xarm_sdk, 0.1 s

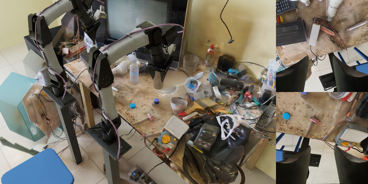R 271 -281 267, 36 2 -93, 22 -97 6, 45. L 289 251 268, 45 -20 -87, -32 -95 5, 46. Camera -392 -822 894, 54 55 -64, 71 -70 0
right.set_servo_cartesian([271.1, -280.9, 267.0, 176.2, -20.6, 14.1])
right.set_gripper_position(443)
left.set_servo_cartesian([289.0, 250.6, 268.5, 176.8, -29.5, -17.1])
left.set_gripper_position(452)

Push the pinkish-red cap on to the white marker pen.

right.set_servo_cartesian([269.2, -273.5, 246.1, 174.6, -18.4, 27.2])
right.set_gripper_position(438)
left.set_servo_cartesian([288.6, 230.8, 247.8, 175.3, -34.3, -30.8])
left.set_gripper_position(439)
